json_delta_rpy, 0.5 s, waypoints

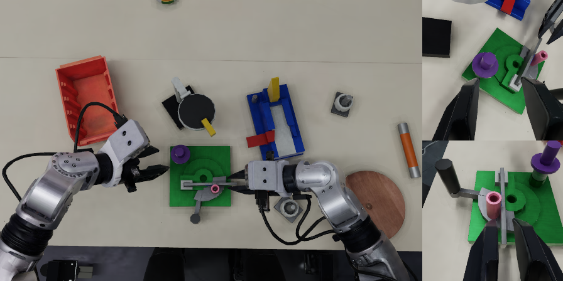R 236 -7 68, -3 85 -52, 100 3 0, 14. L 270 130 118, 24 -72 -65, -82 -51 27, 37. Camera 146 33 851, 21 0 -98, 2 -100 0

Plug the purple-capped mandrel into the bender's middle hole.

{"right": {"position": {"x": 2.0, "y": -2.0, "z": 0.0}, "rotation": {"roll": 0.2, "pitch": 0.1, "yaw": -0.2}}, "left": {"position": {"x": 12.2, "y": -11.8, "z": -16.0}, "rotation": {"roll": 9.0, "pitch": -11.9, "yaw": -4.7}, "grip": 0.46}}
